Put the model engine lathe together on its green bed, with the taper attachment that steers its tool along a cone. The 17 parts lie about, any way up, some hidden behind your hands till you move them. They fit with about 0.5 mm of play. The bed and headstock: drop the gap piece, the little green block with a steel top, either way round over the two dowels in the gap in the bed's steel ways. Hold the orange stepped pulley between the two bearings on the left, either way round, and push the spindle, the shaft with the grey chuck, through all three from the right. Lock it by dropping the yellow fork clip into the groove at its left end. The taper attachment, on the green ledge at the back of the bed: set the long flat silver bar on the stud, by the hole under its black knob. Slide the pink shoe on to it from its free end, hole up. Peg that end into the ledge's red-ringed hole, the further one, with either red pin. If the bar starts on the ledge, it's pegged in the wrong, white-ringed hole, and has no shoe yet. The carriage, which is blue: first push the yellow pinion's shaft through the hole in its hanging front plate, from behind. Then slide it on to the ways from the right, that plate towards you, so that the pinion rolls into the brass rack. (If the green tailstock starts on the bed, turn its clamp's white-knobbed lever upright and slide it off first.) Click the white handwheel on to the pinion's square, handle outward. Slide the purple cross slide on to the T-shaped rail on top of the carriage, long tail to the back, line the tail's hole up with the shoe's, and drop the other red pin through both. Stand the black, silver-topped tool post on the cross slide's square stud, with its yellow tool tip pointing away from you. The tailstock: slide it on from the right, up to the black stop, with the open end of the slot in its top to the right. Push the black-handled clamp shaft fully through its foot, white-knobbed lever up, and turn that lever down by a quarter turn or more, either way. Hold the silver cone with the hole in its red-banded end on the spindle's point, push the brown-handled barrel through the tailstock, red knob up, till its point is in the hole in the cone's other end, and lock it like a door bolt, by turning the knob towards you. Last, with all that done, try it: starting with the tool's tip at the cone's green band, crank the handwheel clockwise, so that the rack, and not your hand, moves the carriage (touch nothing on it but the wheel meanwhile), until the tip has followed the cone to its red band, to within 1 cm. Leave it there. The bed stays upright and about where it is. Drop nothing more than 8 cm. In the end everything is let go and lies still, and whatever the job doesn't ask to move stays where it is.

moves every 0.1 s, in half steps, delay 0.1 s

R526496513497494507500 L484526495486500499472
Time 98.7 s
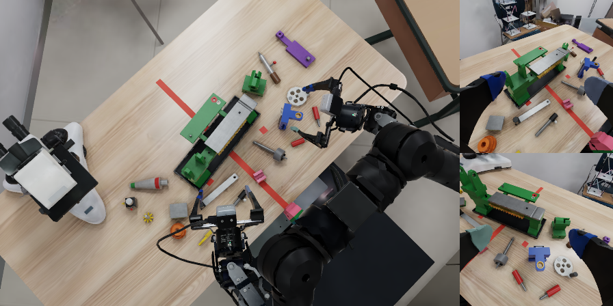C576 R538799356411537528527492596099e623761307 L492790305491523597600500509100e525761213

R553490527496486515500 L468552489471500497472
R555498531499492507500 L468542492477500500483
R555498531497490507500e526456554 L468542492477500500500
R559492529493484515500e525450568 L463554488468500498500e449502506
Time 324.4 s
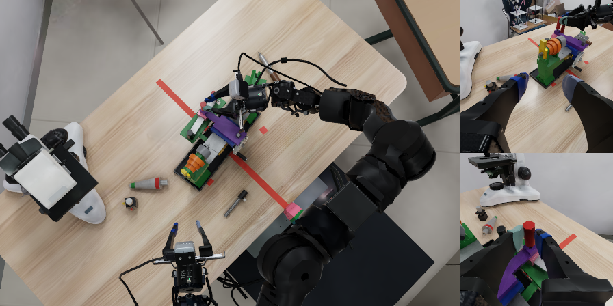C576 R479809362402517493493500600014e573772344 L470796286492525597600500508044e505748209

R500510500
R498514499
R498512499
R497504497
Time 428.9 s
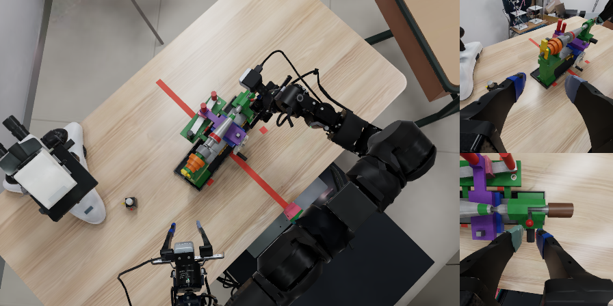C576 R514808363464589528562500579017e578781329 L470796286492525597600501508050e483733220

R509460495e509494518
R502482501e506494515
R499492502
R496492499
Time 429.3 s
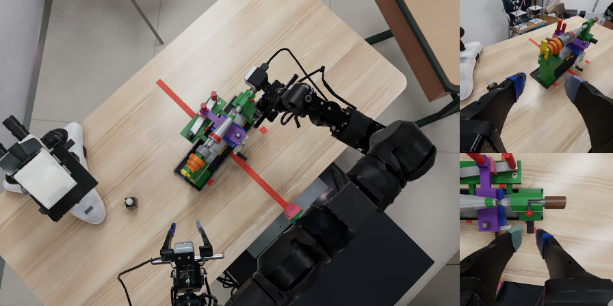C576 R516803362464589529563500578017e580780331 L470796286492525597600501508050e483733220

R494494501
R497494500
R497496500
hold
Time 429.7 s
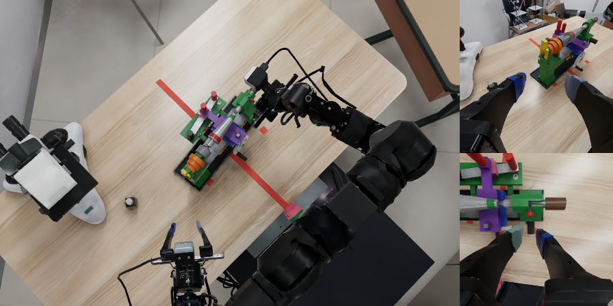C576 R516802362463589529562500578017e580780331 L470796286492525597600501508050e483733220

hold
hold
R522496502515496504500 L478520511493488497500
R544494502529492508500 L457540519487474494500
R542502498520494503500 L469526516493482497500
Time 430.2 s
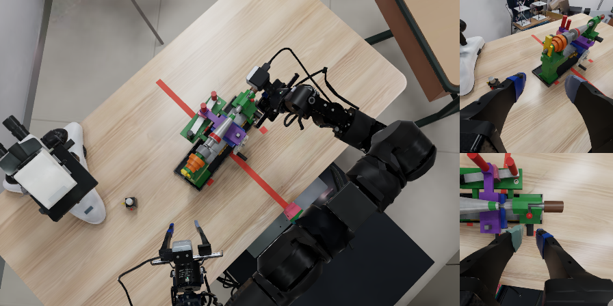C576 R517800363459585534561497579017e584780330 L467799287487529595599499514050e483734220

R545506498517490504500 L463524517493482497500
R547496505526486513500 L451538520488474493500
R544504499516490505500 L463524517494480498500
R548508495513488503500 L466524516493480497500
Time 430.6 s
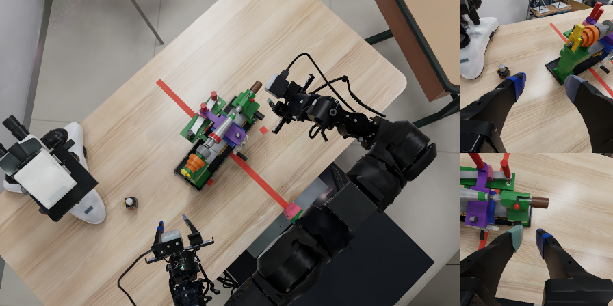C576 R525800363451575544556488582017e599778325 L460807290474537589596496529050e484739221

R548498500520480513500 L451538520487474494500
R545506498513486506500 L462524518493482497500
R548512495506484505500 L464524520493482497500
R544498497509476518500 L449538518488472496500
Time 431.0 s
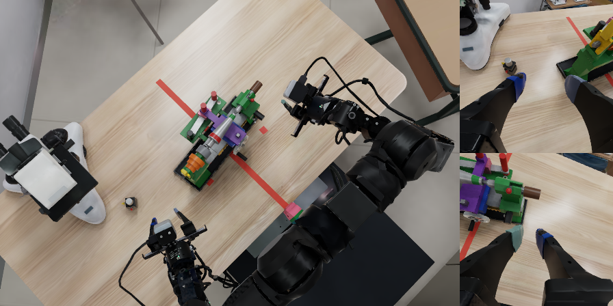C576 R531799363440566545548484587017e613770320 L453813292464545582590494542050e484745223

R544506502508486506500 L461522517494480498500
R547514499502488507500 L465524518493482497500
R544504499502478520500 L449536516487474494500e510548523
R543512504501488508500 L462522518493480497500e512542517
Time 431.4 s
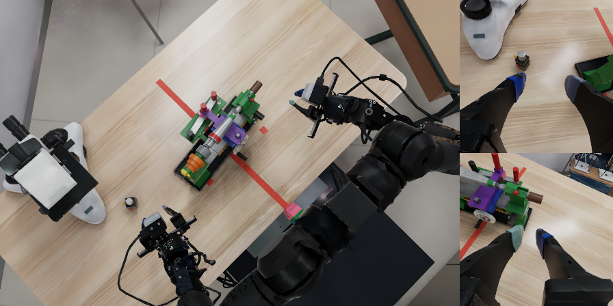C576 R538796363423551537535486593017e623760316 L444821296452554569581496559050e484752227

R544514502498488509500 L462524516493478497500
R540502499499482520500 L455542508485474493500
R541510507500490510500 L463526517493480497500
R533510504497492507500 L466516516496484499500
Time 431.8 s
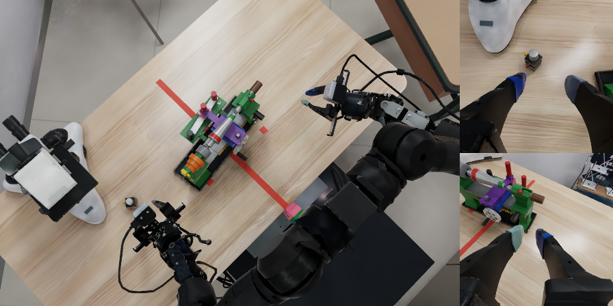C576 R545797363415543530528490595017e627754314 L438828299446560559572497569050e485760232

R526502500497490513500 L467522509493482497500
R527506504496492512500 L467518509493482497500
R523508503495494509500e506482518 L477514512494488498500e509526528
R517506504498496506500e507480523 L478510508496490499500e508522522
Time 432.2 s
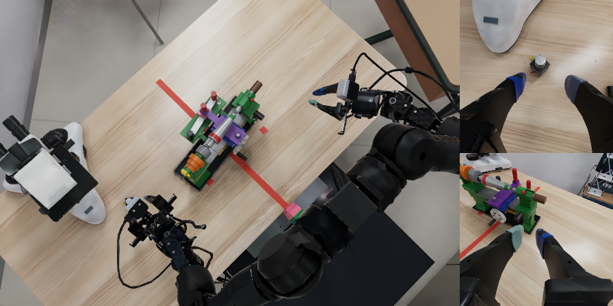C576 R548796363409534523522494597017e628752315 L432832301441564550565500576050e485765238

R518508499496494505500 L486504504500492500500
R520506498495492509500 L495504496
R521506499495492509500
R520506501497494507500e503482528
